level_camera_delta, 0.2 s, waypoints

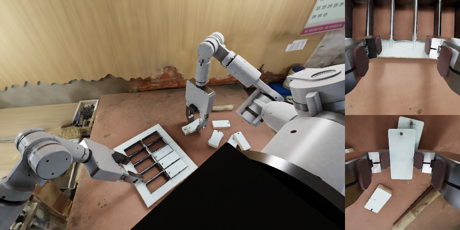R 132 740 612, 1 100 0, -57 1 82, 51. L -184 735 338, 33 91 26, 61 0 -79, 102. Base. Head -41 47. Camera 774, 0 73 68, 100 0 0

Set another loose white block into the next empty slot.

R501488499500500500499 L500500500 B500500500 E501500
